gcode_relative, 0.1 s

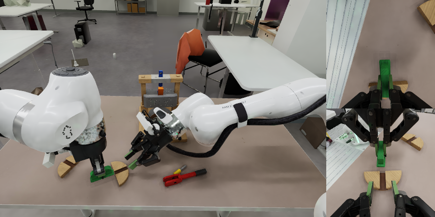R 300 95 43, -41 77 -50, 88 47 0, 34. L 253 182 54, -2 0 -100, 91 41 -2, 14. Camera -78 -1 563, 79 -2 -61, -1 -100 3

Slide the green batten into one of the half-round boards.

T1 G91 G1 X0.0 Y0.0 Z0.0 A0.0 B0.0 C0.0 S34.4
T2 G91 G1 X-1.2 Y2.2 Z-2.8 A0.0 B0.0 C0.9 S0.4
